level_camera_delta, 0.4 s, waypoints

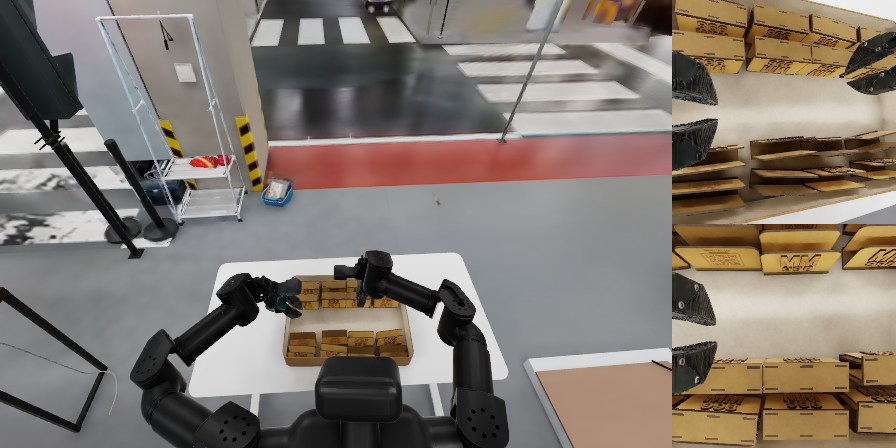R 83 1123 644, -14 99 0, 0 0 100, 16. L -145 1073 577, 47 87 13, 0 14 -99, 14. Camera 1249, -1 72 69, 100 1 0

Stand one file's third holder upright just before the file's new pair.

R504511372500499501498 L500500500500500500501
